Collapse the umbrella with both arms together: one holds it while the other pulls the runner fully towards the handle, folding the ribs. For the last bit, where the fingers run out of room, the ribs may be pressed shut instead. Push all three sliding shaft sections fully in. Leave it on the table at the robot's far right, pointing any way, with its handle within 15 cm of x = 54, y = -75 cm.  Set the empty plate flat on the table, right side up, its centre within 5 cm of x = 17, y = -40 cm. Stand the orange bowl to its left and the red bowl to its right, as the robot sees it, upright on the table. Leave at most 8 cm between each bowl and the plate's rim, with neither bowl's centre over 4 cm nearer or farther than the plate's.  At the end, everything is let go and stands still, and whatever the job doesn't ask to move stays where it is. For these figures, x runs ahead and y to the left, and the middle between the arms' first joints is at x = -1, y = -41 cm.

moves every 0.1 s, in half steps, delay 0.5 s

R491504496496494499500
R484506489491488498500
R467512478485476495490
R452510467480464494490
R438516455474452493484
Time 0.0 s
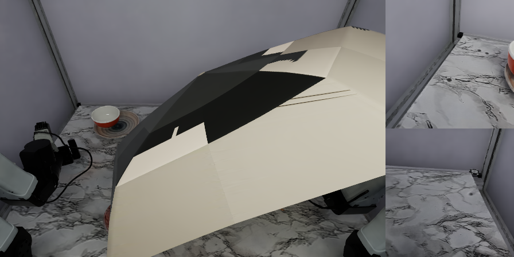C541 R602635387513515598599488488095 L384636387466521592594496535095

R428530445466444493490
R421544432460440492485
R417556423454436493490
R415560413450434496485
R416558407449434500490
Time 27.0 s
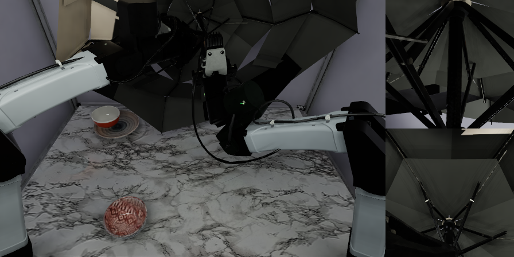C541 R509550387485442580599488510022 L506550398573503568522404480017

R516500501 L518510476504514511490
R516502501498506502490 L518514478504514511504
R517502503498506502490 L518514478504514511500
R517502503498506502490 L518514478504514511500
R517502503498506502490 L518514478504514511500
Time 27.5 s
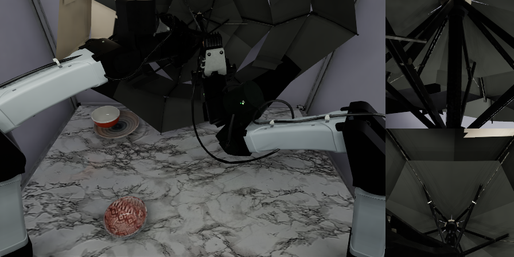C541 R508550387484442580599487511022 L506550398574505567523404481017

R517502503498506502490 L518514478504514511500
R517502503498506502490 L518514478504514511490
R517504503496506503490 L518516478502514512490
R517504503496506503490 L516516480502514512504
R517504503496506503490 L516516480502514512500
R515504505496506503490 L516518480502514512500
R515504505496506501490 L516518480502514510500
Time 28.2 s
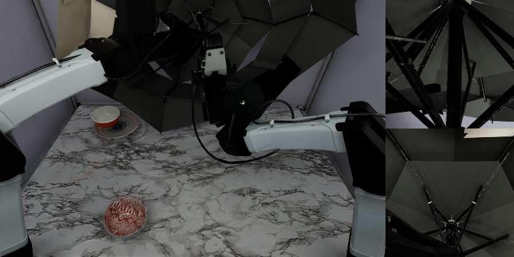C541 R509549387484441579599488511022 L506550398574505567523405481017

R515504505496506501490 L516518480502514510490
R513504504 L514512491499508506514
R511502502498504500490 L511506502498504502507
R506502501 L508506500498502500519
R491502496500498498490 L502502508502498498510
R483502487 L481504518502490498510
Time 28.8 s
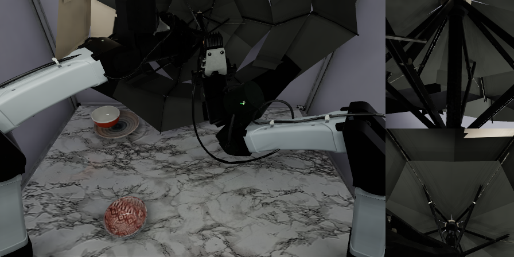C541 R509549387484441579599488511022 L506550398574505567523405481017

R479500486499494496490 L471504518502490498500
R479500486499494496490 L459506498502488500500
R479500486501494496490 L445504481502486502500
R487500486501494496490 L432504448504480507500
R502500489502496498490 L431508422503476516500
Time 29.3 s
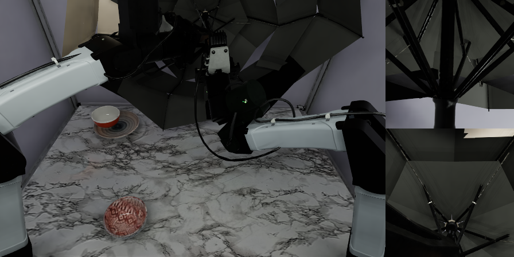C541 R511549389487441580599489508022 L509549393578506562523405480036

R524508499498500492490 L438516404502474518500
R547516509493504487490 L444522397497476517500
R559524510492502479490 L429510423498472502490
R500500500500500500490 L500500500500500500490
R500500500500500500490 L500500500500500500494
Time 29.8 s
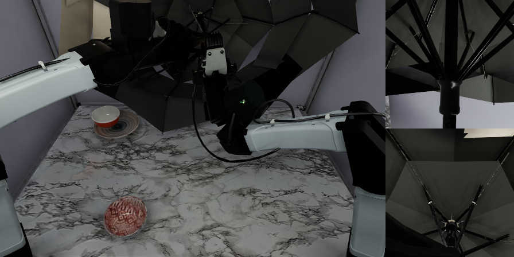C541 R509549388483441579598486511022 L504552388576508565526405481039

R484498493 L504454538508498488500
R487504488 L484472554507486493500
R490502490 L472482561507480494500
R490502490 L468480566507476494500
R490502490 L467478568509474492500
